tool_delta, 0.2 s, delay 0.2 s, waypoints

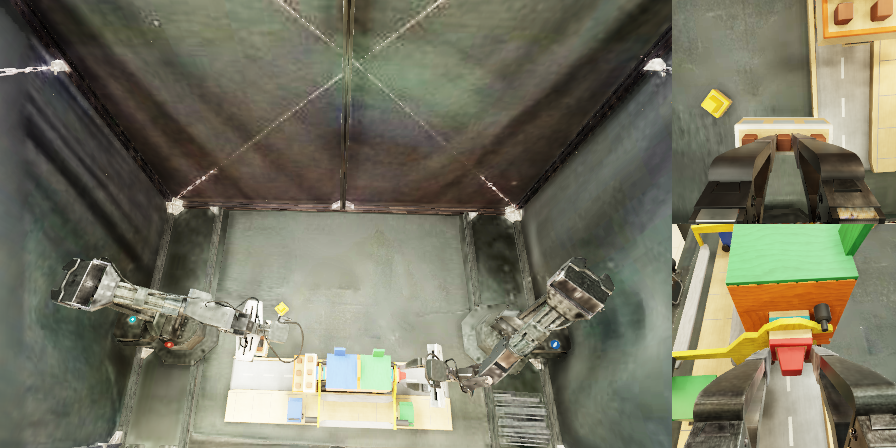R 177 1126 97, -87 49 4, 4 0 100, 30. L -206 1129 200, 23 97 0, -11 2 -99, 13. Camera 1240, 0 90 44, 100 0 0

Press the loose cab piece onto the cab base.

R497501500500499500470 L575563457505508496487
